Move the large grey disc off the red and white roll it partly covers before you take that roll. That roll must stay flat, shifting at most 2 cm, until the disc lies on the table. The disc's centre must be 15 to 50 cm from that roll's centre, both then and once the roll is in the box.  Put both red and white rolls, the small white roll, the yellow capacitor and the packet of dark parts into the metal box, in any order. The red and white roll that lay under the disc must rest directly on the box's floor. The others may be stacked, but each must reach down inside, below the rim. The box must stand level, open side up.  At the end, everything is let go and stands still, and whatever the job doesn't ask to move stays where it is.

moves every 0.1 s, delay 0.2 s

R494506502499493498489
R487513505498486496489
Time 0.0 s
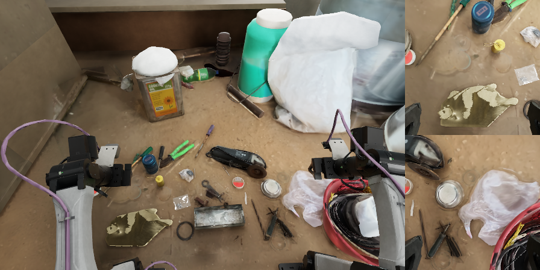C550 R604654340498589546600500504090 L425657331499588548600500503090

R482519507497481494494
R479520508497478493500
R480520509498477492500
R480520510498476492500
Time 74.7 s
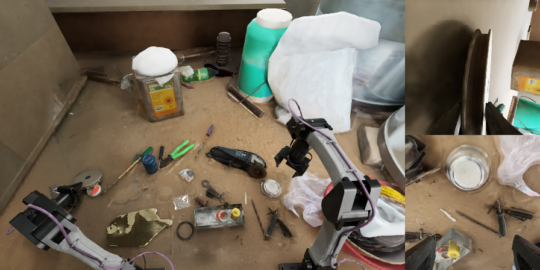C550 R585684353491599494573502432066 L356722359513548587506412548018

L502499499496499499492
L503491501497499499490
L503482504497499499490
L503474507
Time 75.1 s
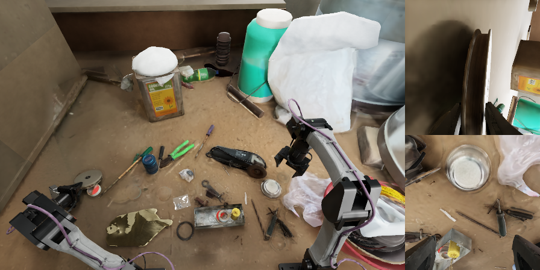C550 R585684353491599494573502432066 L357722359512549586506413549018

L503464507
L502458504499499499489
L500453501500499499490
L499445500502500500494
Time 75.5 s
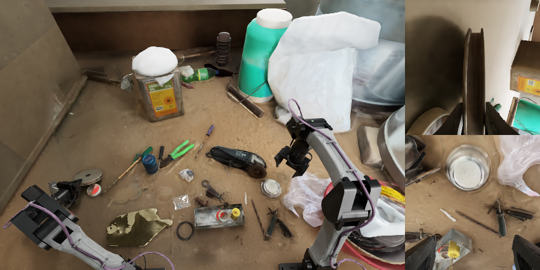C550 R585684353491599494573502432066 L358717361512553584505415553015

L497450502505501502494
L495453506508502504494
L494458507510502505490
L494462508510502506490
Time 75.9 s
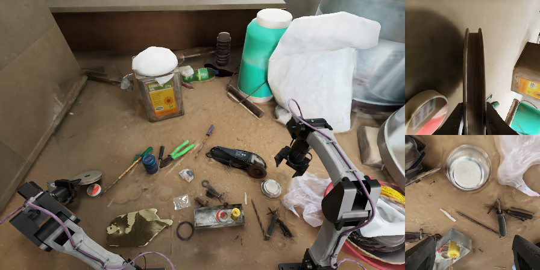C550 R585684353491599494573502432066 L359713359513559580499420559014

L493461509511502506490
L493460509511502507490
L493463509511503506490
L495470508510503505490
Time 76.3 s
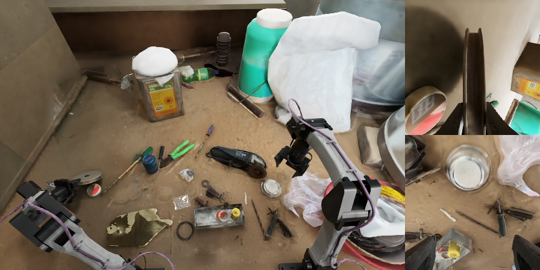C550 R585684353491599494573502432066 L358709359512558581500419558014

L497483506507502503490
L501495503504502500490
L502502500
L502504499
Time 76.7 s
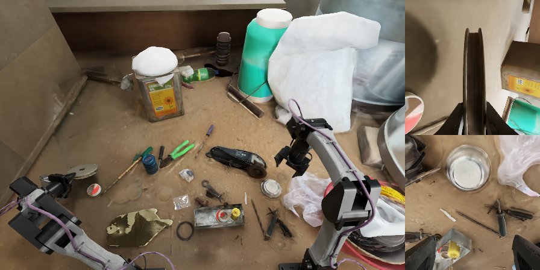C550 R585684353491599494573502432066 L357702362512552585505414551014

L501505499
L501506499
L501506499
L501506499
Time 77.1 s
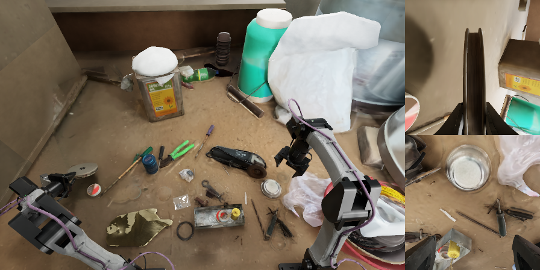C550 R585684353491599494573502432066 L358702362513551585505414551014

L501506499
L500505499
L500505499
L511505491498502500490
L522504484498505500490
L531502477497507501490
L533491474499509502490
L532483474501510504490
L532484473501510504490
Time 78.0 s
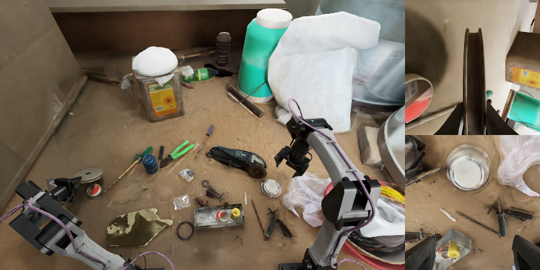C550 R585684353491599494573502432066 L367706355518554582507416554014

L535489473500511503490
L538493474499511501490
L540493476499511501490
L542493477499511500490
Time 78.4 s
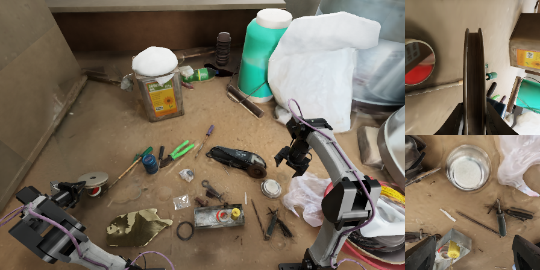C550 R585684353491599494573502432066 L375704349523555580514416553014

L543492480499511500490
L544491482499512500490
L546492485499512500490
L548493488499513500490
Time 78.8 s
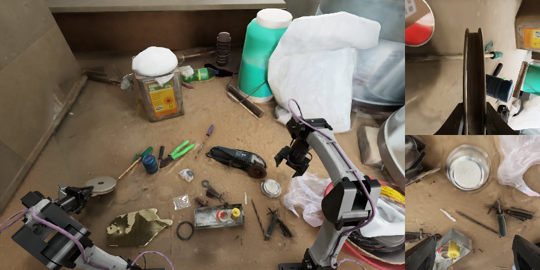C550 R585684353491599494573502432066 L385703342530557577520418553014

L550494492498513500490
L550494493498513499490
L548495494497512499490
L547496493496512500490
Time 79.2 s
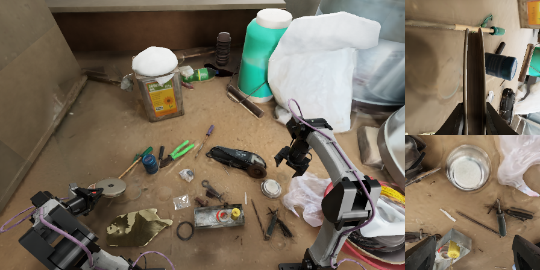C550 R585684353491599494573502432066 L401701340539558572529418550014

L546497495496511500490
L545498495495511500490
L544499497495511500490
L543500499494510500490
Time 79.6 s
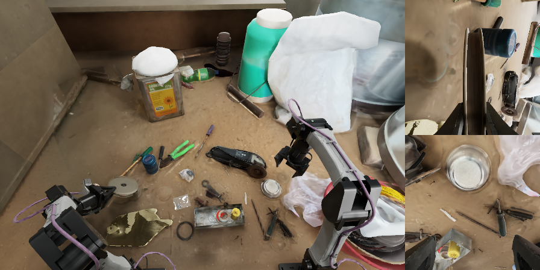C550 R585684353491599494573502432066 L414700340547558566537419545014

L541500502494509500490
L539500505494508500490
L536500510495507501490
L534500512495506501490
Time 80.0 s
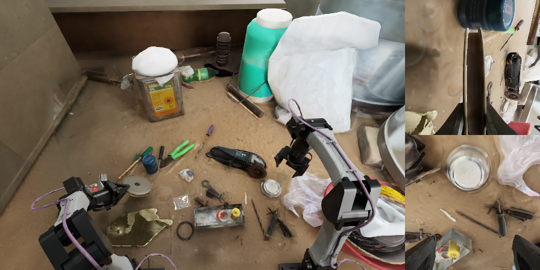C550 R585684353491599494573502432066 L428699342555560558543420542014

L532500515495506502490
L530499517495505502490
L528499520496505502490
L526499524496505503490
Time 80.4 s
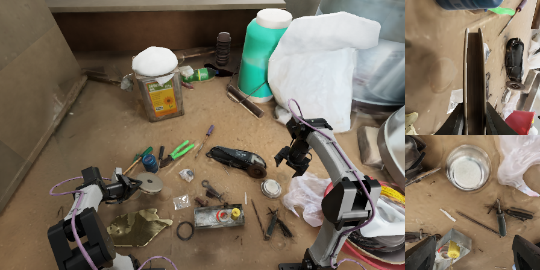C550 R585684353491599494573502432066 L440699346561562550547422540014

L524507524496505503490
L524514523496504503490
L516523517496502502490
L507525512497499502490
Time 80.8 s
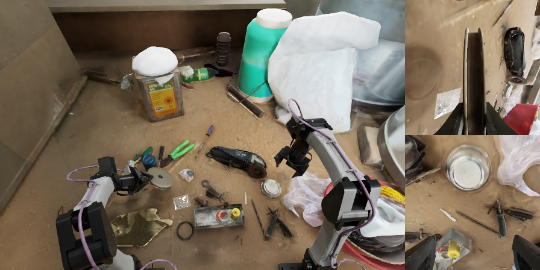C550 R585684353491599494573502432066 L449700352564563544551423537014

L500524509499498502490
L499518505499498502490
L498518502498498502490
L498518501498498502490
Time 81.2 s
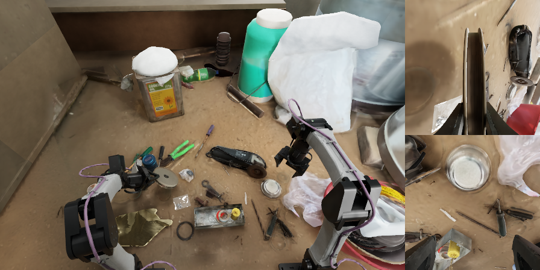C550 R585684353491599494573502432066 L451706355564564543552423537014

L499519499497499502490
L499519498497499501490
L499518498497499501490
L499517498497499501490
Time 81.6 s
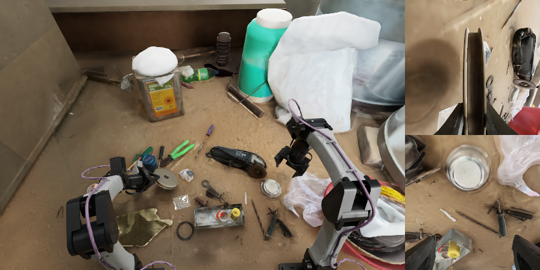C550 R585684353491599494573502432066 L451710355563564544552423537014

L499517498497499501490
L499515498497499501490
L499512498497499501490
L500509498497499501490
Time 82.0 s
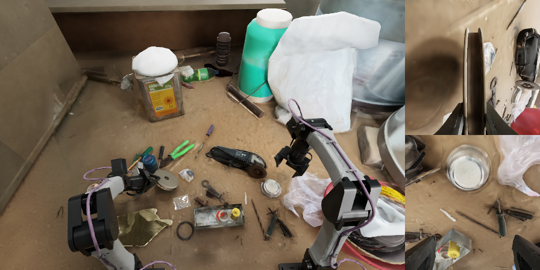C550 R585684353491599494573502432066 L451712355563564544552423537014

L499508497497499501490
L500509497496499501490
L500509496496499501490
L500508496496499501490
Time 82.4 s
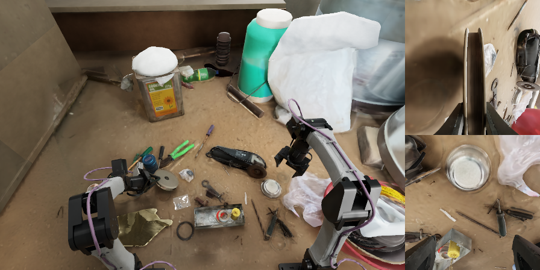C550 R585684353491599494573502432066 L451713356563564544552423537014

L500505497
L500504498
L500504498
L500504498
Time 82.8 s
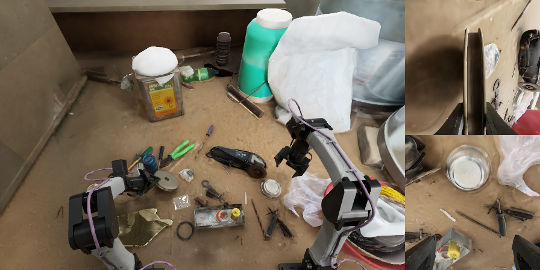C550 R585684353491599494573502432066 L451714355563564544552424538014

L500503498
L500503498
L500503498
L500503498
L500503498
L500503498
L500503499
L500502499
L501502499
L501502499
L501502499
L500502499
L500502498
L501502498
L500502499
L500502499
L500502499500500500540
L500502499500500500540
L501498500501501499540
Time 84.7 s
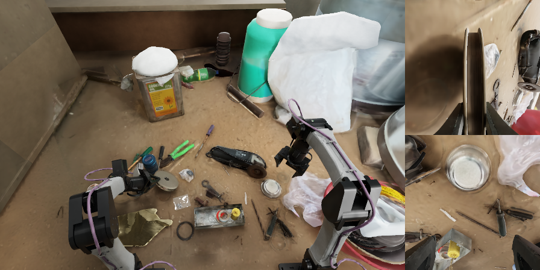C550 R585684353491599494573502432066 L451716354561567541553426541039

L498488505505500499527
L497486508507500499520
L498486508507500499507
L499486507507501499500
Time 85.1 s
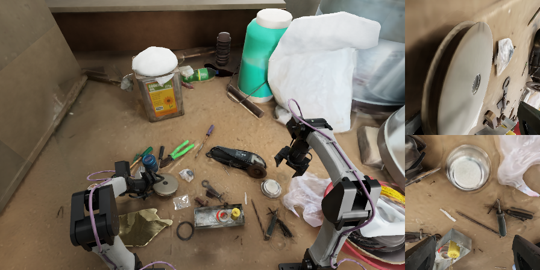C550 R585684353491599494573502432066 L452718353561569539553428544079

L500487507506501499500
L500490505505501499500
L500494504503501499500
L499497503
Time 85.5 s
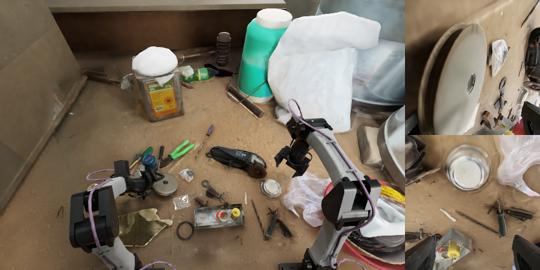C550 R585684353491599494573502432066 L452716354562567541553426541079

L499498502
L499498502
hold
hold
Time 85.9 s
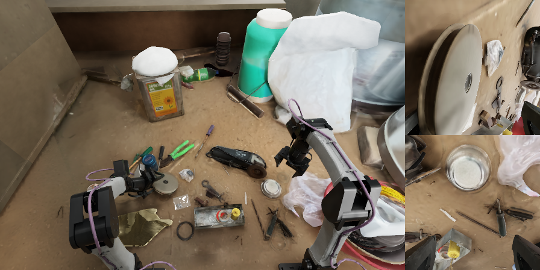C550 R585684353491599494573502432066 L452715355563566542553425539079

hold
hold
L500502499
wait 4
L499506498
L498509497
L498512497
L498511497
L499514496
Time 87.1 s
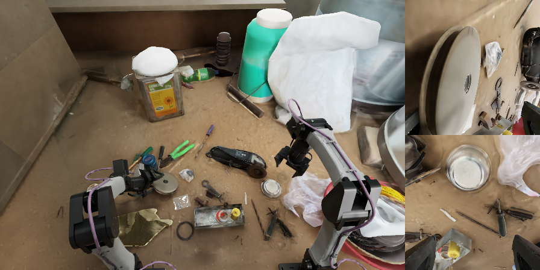C550 R585684353491599494573502432066 L451715355562565543553424538079

L499517495
L499519494
L500519493
L501517493
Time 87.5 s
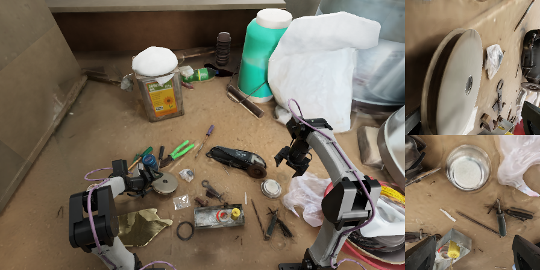C550 R585684353491599494573502432066 L450716356562565544553424538079

L502514494
L502512494
L503511494
L503511493
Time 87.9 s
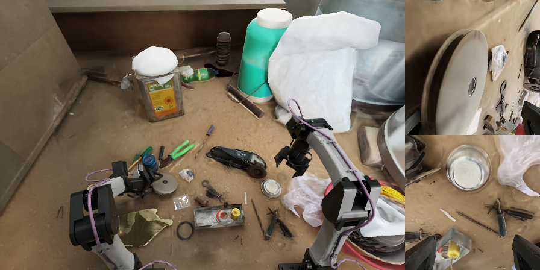C550 R585684353491599494573502432066 L450717355562565544554424537079

L503511493
L502510494
L502506497
hold
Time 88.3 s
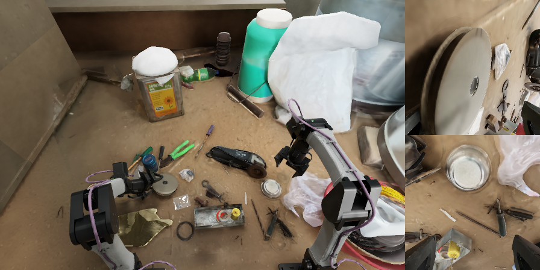C550 R585684353491599494573502432066 L450720354562566542553425539079

hold
hold
hold
hold
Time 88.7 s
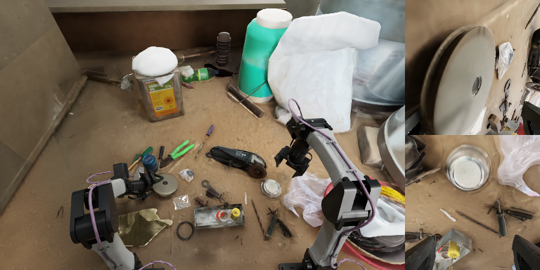C550 R585684353491599494573502432066 L450720354562566542553425539079

L490500492
L480500485
L473491481
L474482479
L478469484499502502500
